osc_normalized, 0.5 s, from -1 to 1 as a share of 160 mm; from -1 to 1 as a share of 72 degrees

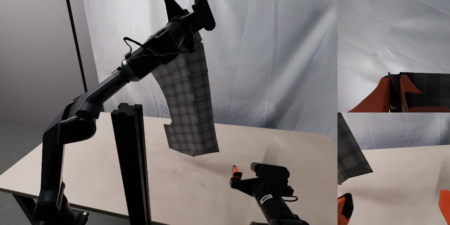R 177 -281 174, 96 8 -26, 6 -100 -8, 100. L 361 -42 596, 97 -15 20, 11 -47 -88, 12. Camera -272 -95 620, 86 15 -49, 17 -98 0

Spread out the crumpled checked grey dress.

[0.000, 0.000, 0.000, 0.000, 0.000, 0.000, -1.00, 0.000, 0.000, 0.000, 0.000, 0.000, 0.000, 1.00]
